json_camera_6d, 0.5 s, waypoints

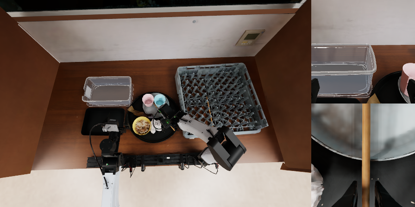R 71 108 883, -17 11 98, 81 -55 20, 20. L -209 68 735, 4 -91 41, 100 2 -4, 96. Camera 895, -1 -36 -93
{"right": {"position": [0.071, 0.108, 0.883], "rotation": [-0.563, -0.827, -0.004, 0.809, -0.552, 0.203], "gripper": 0.020}, "left": {"position": [-0.209, 0.068, 0.735], "rotation": [-0.023, -0.407, -0.913, 0.999, 0.024, -0.035], "gripper": 0.096}}

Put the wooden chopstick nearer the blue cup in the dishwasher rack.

{"right": {"position": [0.068, 0.102, 0.881], "rotation": [-0.561, -0.828, -0.008, 0.809, -0.550, 0.205], "gripper": 0.021}, "left": {"position": [-0.209, 0.068, 0.735], "rotation": [-0.023, -0.406, -0.914, 0.999, 0.024, -0.035], "gripper": 0.096}}
